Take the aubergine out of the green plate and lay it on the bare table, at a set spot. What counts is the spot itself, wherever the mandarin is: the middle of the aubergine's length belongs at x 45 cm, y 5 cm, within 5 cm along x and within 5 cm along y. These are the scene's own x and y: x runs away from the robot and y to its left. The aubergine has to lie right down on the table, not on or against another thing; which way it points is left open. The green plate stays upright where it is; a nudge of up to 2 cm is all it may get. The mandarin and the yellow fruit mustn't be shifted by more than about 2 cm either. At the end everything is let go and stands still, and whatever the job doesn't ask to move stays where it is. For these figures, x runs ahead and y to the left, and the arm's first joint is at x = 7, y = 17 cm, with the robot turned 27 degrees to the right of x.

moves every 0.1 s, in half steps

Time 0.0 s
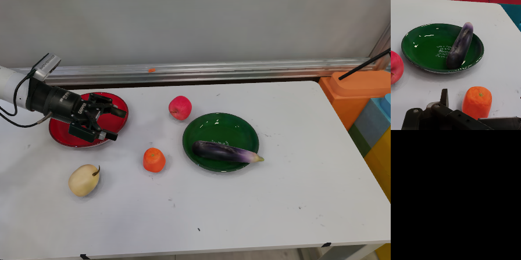C548 R453620360590543491498485401087e317582309

R516498499503502504500
R532496499503504508500
R556490496504508513500
R568488495509512518500
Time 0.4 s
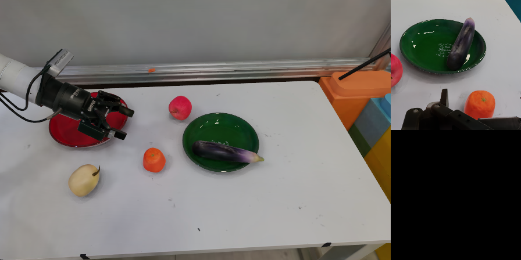C548 R460620361586550490497486401087e321580316

R576486492512516520500
R574488491512516524500
R573490493513516527473
R575492494513518527473
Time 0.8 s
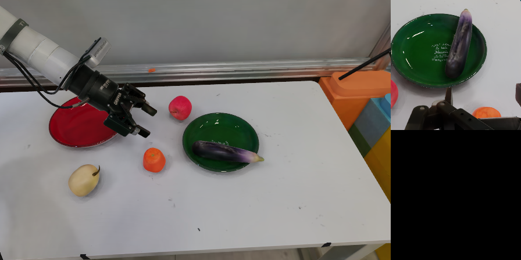C548 R473618360574566487489492401070e337571332

R575494494512518529483
R576496492513518532500
R576496492514518530500
R576498492514518530500
